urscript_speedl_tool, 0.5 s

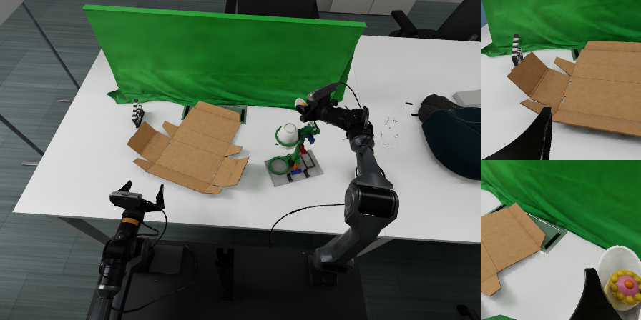R 238 664 635, -47 48 74, 84 0 54, 42. L -295 779 372, 7 23 97, 99 8 -9, 100. Camera 934, 2 85 52, 100 -2 0

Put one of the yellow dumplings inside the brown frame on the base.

speedl(in_tool([0.001, 0.000, -0.001, 0.00, 0.01, 0.00]), a=5) # right
rq_move(205) # right
speedl(in_tool([0.000, 0.000, 0.000, 0.00, 0.00, 0.00]), a=5) # left
rq_move(0) # left
